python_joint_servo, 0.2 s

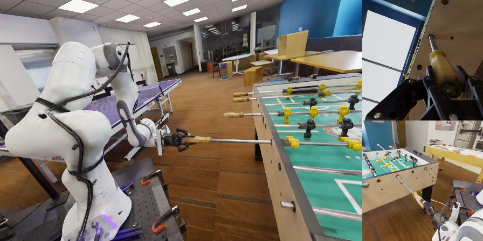R joints 61 46 -6 -128 -79 92 62, 438 150 75, 71 -70 3, -21 -25 -94, 37. Camera 170 -440 490, 32 85 -41, 89 -42 -19
arm.servo_j([1.069, 0.800, -0.108, -2.238, -1.372, 1.609, 1.082])
arm.gripper.move(0.037)

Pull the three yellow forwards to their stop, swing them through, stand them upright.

arm.servo_j([1.042, 0.795, -0.071, -2.225, -1.361, 1.601, 0.427])
arm.gripper.move(0.000)
